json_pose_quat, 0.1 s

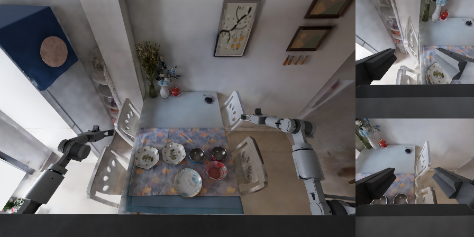R 748 -436 445, 74 2 -67, 2 -100 0, 74. L 681 466 378, 73 -2 -69, -1 -100 2, 74. Base. Camera 106 -3 1173, 65 1 -76, 1 -100 -1
{"right": {"position": [0.748, -0.436, 0.445], "rotation": [0.005, -0.913, -0.008, -0.408], "gripper": 0.074}, "left": {"position": [0.681, 0.466, 0.378], "rotation": [0.010, 0.919, 0.000, 0.395], "gripper": 0.074}, "base": [0.000, 0.000, 0.000]}

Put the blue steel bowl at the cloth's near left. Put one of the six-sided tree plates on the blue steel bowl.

{"right": {"rotation": [0.004, -0.913, -0.008, -0.408]}, "base": [0.010, 0.000, 0.000]}
